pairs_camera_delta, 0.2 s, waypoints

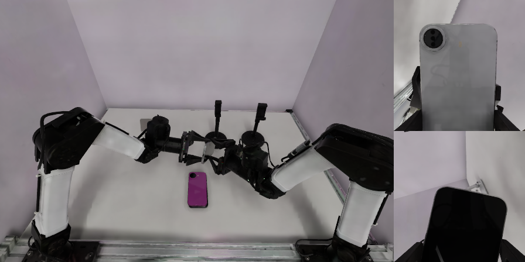R 60 70 713, -65 -38 66, -9 90 43, 77. L 30 70 691, 99 16 5, 16 -96 -24, 71. Camera 661, 1 -75 -66

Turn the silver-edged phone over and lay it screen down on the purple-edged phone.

R: rotation rx=+0.0 ry=-0.1 rz=-0.1 grip=+17 | L: position x=+0 y=+0 z=+0 rotation rx=+0.1 ry=+0.0 rz=+0.0 grip=-13
